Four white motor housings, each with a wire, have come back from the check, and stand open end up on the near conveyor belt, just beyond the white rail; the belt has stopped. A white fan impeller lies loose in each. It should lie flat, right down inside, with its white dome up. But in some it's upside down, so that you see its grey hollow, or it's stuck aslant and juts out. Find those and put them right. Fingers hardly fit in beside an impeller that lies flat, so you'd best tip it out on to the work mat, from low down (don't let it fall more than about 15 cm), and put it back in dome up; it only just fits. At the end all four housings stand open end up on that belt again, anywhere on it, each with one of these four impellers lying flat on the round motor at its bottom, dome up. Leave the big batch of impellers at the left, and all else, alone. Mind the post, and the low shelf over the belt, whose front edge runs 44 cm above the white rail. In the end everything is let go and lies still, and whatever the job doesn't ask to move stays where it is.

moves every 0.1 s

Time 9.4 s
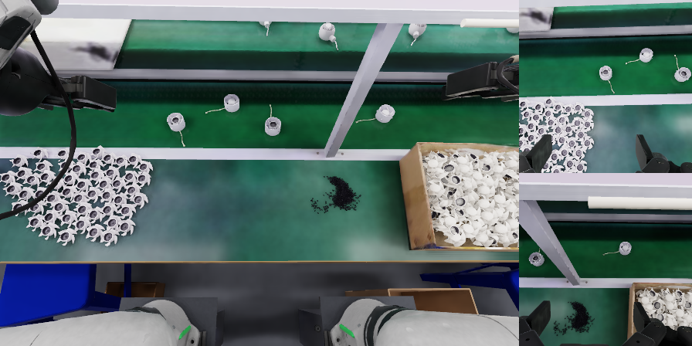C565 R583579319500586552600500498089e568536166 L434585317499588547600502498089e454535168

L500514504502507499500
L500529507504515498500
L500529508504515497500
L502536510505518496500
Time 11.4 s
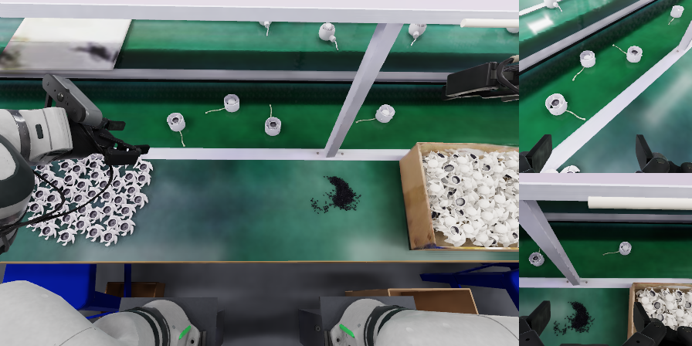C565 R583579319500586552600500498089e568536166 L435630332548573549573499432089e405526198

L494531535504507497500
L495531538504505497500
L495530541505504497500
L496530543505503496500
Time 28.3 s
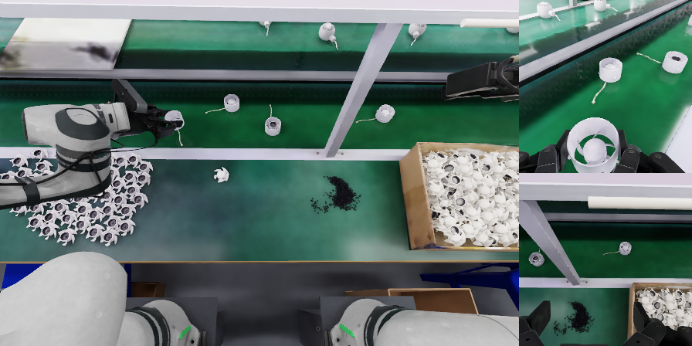C565 R583579319500586552600500498089e568536166 L441668374564558551565496424053e373563253

L489519528507497502490
L495519523504495499490
L498519520503495499490
L500516518503495499490
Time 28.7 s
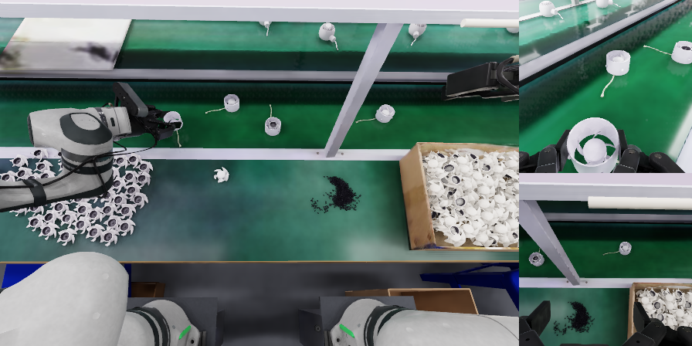C565 R583579319500586552600500498089e568536166 L439673376563557552564499424053e372568254

L499514517502496499490
L499512516502496499490
L498512516502496499490
L499512515502496499490
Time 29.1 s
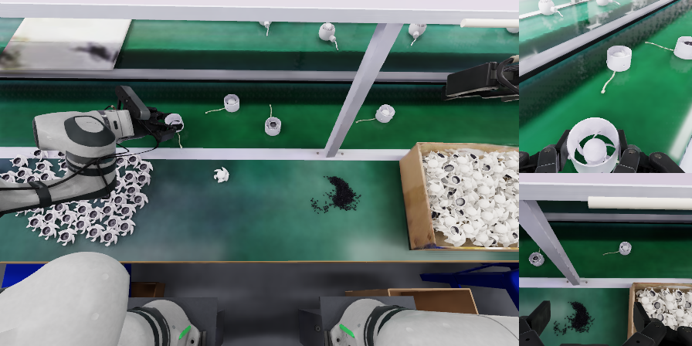C565 R583579319500586552600500498089e568536166 L439675377563557553564500423053e372571255

L499512515501496499490
L500511515501495499490
L499509515501495499490
L499506515502496499490
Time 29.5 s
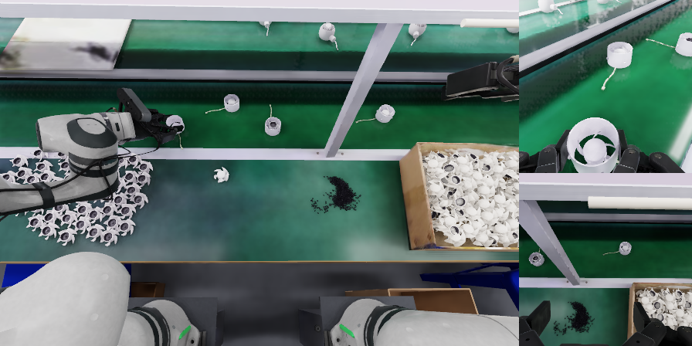C565 R583579319500586552600500498089e568536166 L439678377563557553564499423053e371573256

L499505515502496499490
L499504514501496499490
L499504514501496499490
L500503512501496499490
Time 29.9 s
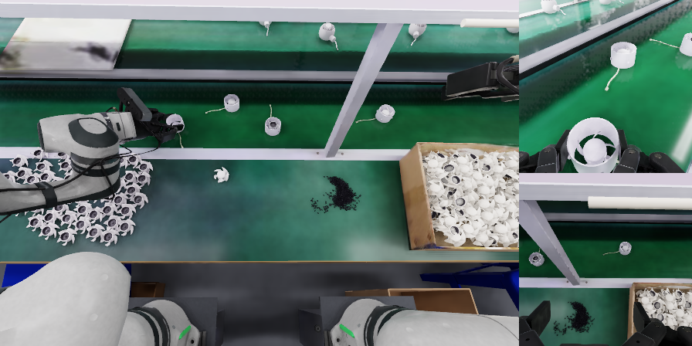C565 R583579319500586552600500498089e568536166 L438678379562556554565500424053e371575256

L501502509500497499521
L501501505500498499521
L499500502500499499521
L498499500499499500513
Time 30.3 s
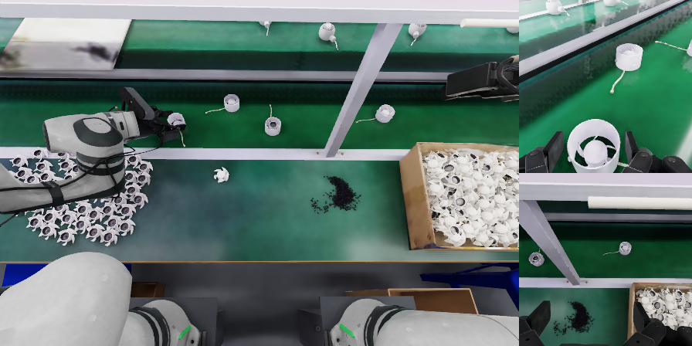C565 R583579319500586552600500498089e568536166 L439679381562555556567500426072e371577258

L498499498
L499498497
L500498497
L500498497
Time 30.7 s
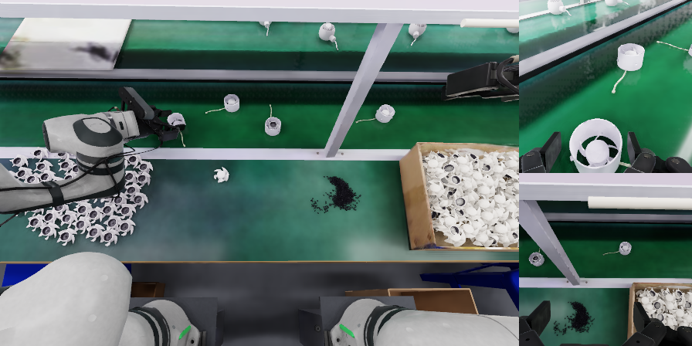C565 R583579319500586552600500498089e568536166 L439679381561555556567500426074e371577258

L500498497
L500498497
L500498497
L500498497
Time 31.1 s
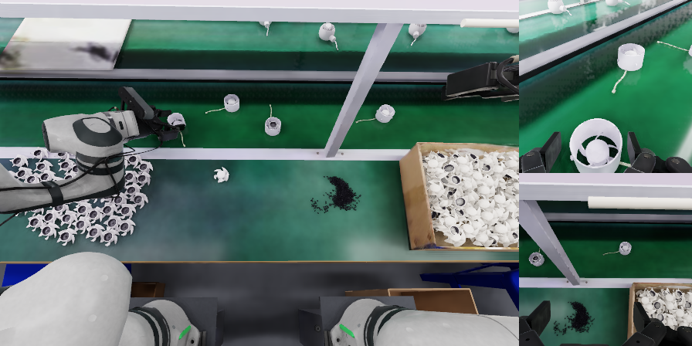C565 R583579319500586552600500498089e568536166 L438679381561556556568500426074e371577258

L500499497
L500499498
hold
hold
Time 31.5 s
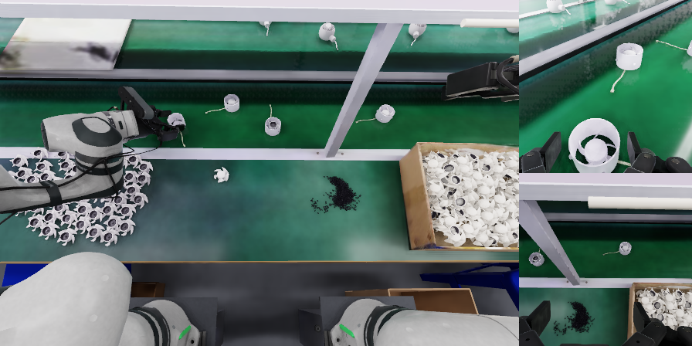C565 R583579319500586552600500498089e568536166 L438679380561556556567500426074e372576257

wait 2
L498486498
L496471496
L502465488500503500500
L509464478499505501500
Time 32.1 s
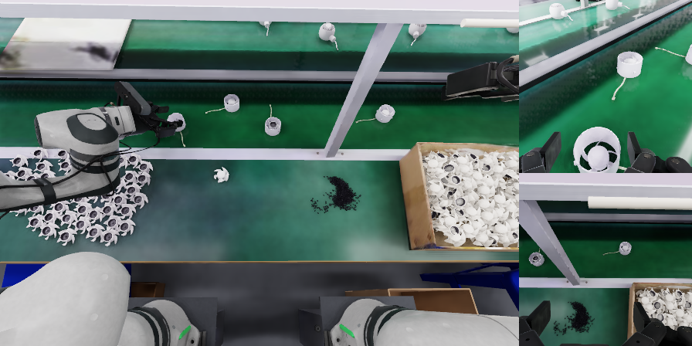C565 R583579319500586552600500498089e568536166 L438673380561556556567501426074e372572256

L520477466498509503500
L528489459497511503500
L532497456496512504500
L533500457496513504500
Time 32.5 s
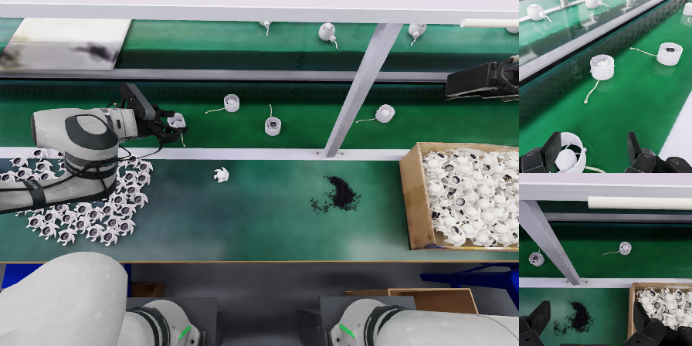C565 R583579319500586552600500498089e568536166 L446669370564559549561501421074e373563253

L533500457497513504500
L532501458497513505500
L532501458497514505500
L532501459498514506500
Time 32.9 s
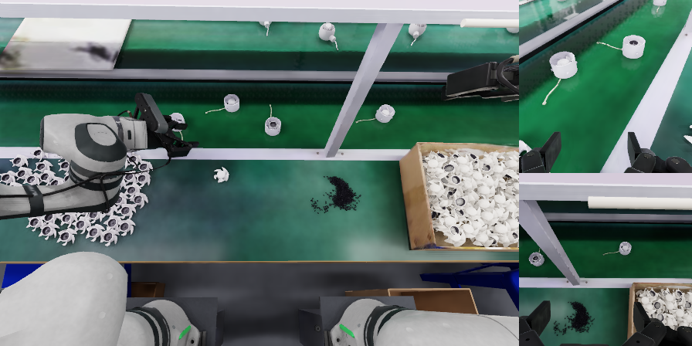C565 R583579319500586552600500498089e568536166 L456670358566563540552500414074e375557253

L532501460498514506500
L533502461498514506500
L533502461498514506500
L530502465498514506500
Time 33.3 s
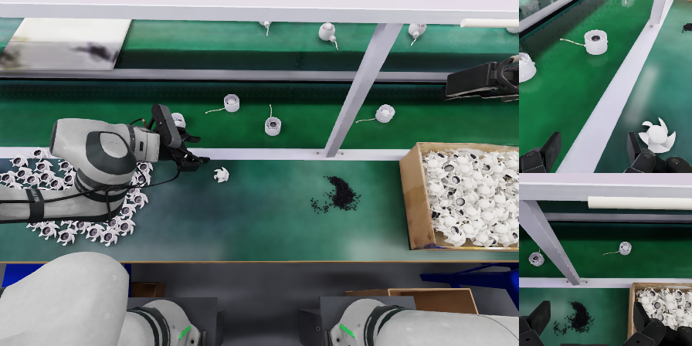C565 R583579319500586552600500498089e568536166 L466671346568567530542499409074e379552254

L527501469499513506500
L523501474500511505500
L519501478500510505500
L515500484500508504500
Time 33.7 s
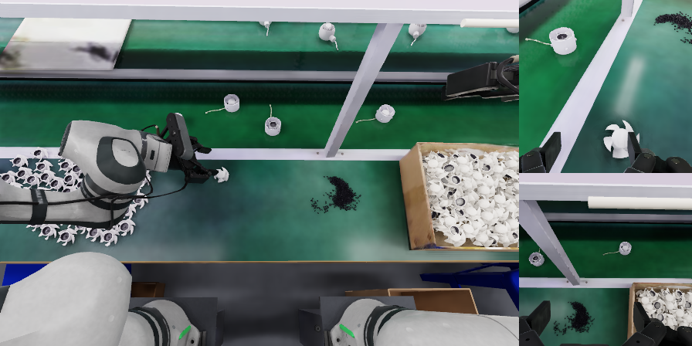C565 R583579319500586552600500498089e568536166 L473672337568570522533499406074e382547257

L512500489501507503500
L510499492501506503500
L510499494501505502500
L509499495501504502500
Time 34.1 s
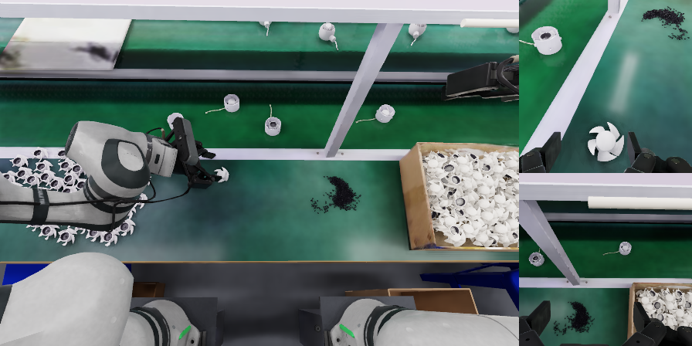C565 R583579319500586552600500498089e568536166 L475672333567572519529498404074e384545258

L509498496501504502500
L507498499502503502500
L507498499502503502500
L507498499502503502500
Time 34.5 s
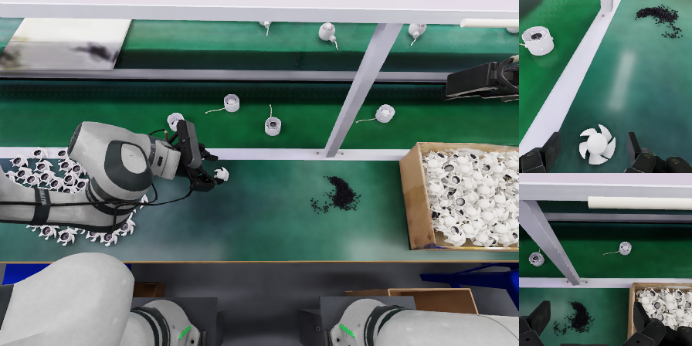C565 R583579319500586552600500498089e568536166 L477673331567573517527498404074e385544259

L506498500501503501500
L505498502
L503498504
L503498504
L503497504
L503497504
